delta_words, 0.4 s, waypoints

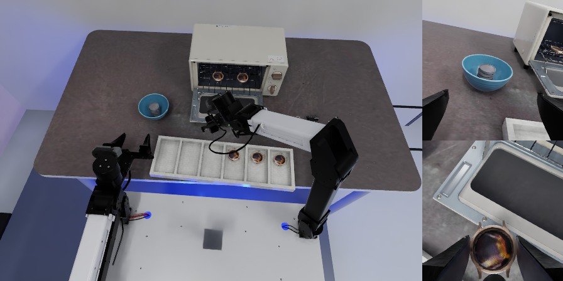R 38 768 523, -27 78 56, 90 -2 45, 45. L -240 738 426, 20 17 96, 96 -21 -16, 88. Camera 857, 1 87 49, 100 -2 0

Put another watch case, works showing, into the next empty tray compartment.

R left 21 down 30 near 98 tipnear 2 ccw 20 close 13 L right 0 open 1
